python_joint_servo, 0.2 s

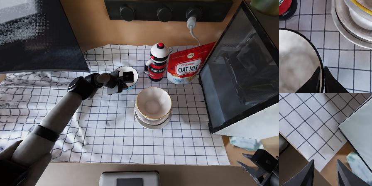R joints -7 116 -59 -109 41 -30 -10, 294 -445 151, 54 28 -79, 67 -72 21, 30. L joints -24 3 -24 -70 -38 12 -64, 622 -26 109, 18 -54 -82, -98 -1 -20, 6. Torso joints 668. Base. Camera 287 -94 661, 48 0 -88, -2 -100 -1
right.servo_j([-0.126, 2.023, -1.021, -1.908, 0.722, -0.521, -0.183])
right.gripper.move(0.030)
left.servo_j([-0.421, 0.054, -0.419, -1.222, -0.661, 0.205, -1.123])
left.gripper.move(0.006)
torso.move(0.668)
base.move(0.000, 0.000, 0.000)

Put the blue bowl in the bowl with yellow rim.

right.gripper.move(0.031)
left.servo_j([-0.436, 0.120, -0.451, -1.397, -0.613, 0.329, -1.201])
left.gripper.move(0.000)
